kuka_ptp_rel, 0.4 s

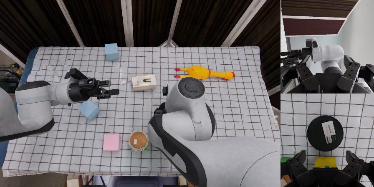R joints -7 -5 20 -155 3 151 -34, 398 -161 123, 0 0 -100, 1 -100 0, 85. L joints 4 20 8 -134 -88 69 18, 460 73 301, 1 -97 26, 0 26 97, 69. Camera 223 -22 838, 37 -1 -93, 0 -100 1

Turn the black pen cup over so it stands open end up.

R: PTP_REL {A1 -0.17, A2 5.60, A3 -0.83, A4 1.69, A5 -4.55, A6 3.59, A7 3.07}
L: PTP_REL {A1 0.04, A2 0.32, A3 -0.03, A4 0.22, A5 -0.03, A6 -0.17, A7 0.09}
L: GRIP(69.7)
